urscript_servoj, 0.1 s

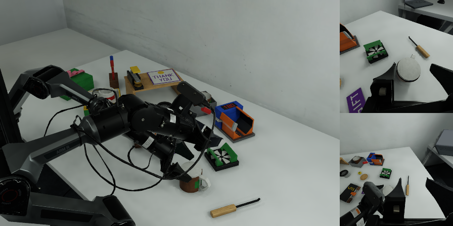R joints -13 43 -42 -2 37 2, 244 -359 265, 80 -20 -56, -24 -97 1, 62. L joints -68 134 -108 36 20 -43, 280 -272 83, 47 -62 -63, -80 -60 0, 87. Camera -274 -748 738, 60 59 -54, 70 -71 -1
servoj([-0.2283, 0.7424, -0.7387, -0.0419, 0.6540, 0.0427]) # right
rq_move(96) # right
servoj([-1.1826, 2.3404, -1.8766, 0.6278, 0.3541, -0.7477]) # left
rq_move(32) # left

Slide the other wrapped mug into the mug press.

rq_move(94) # right
servoj([-1.1713, 2.3946, -1.9427, 0.5797, 0.3778, -0.7008]) # left
rq_move(31) # left
